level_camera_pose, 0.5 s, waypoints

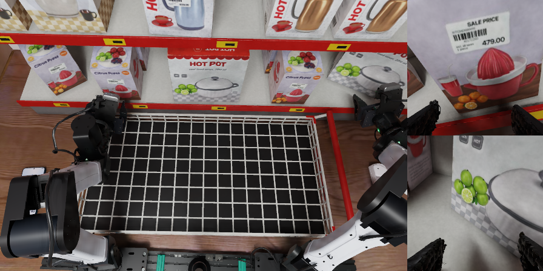R 507 678 446, -10 25 96, 96 -22 16, 62. L -273 706 431, 3 25 97, 95 28 -10, 62. Camera 864, 1 91 41, 100 -1 0
R627670362490525596596478516062 L432677358503525597595528490062

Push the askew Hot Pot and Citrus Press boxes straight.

R632671358497529596599491506062 L416672359503526597599512493062
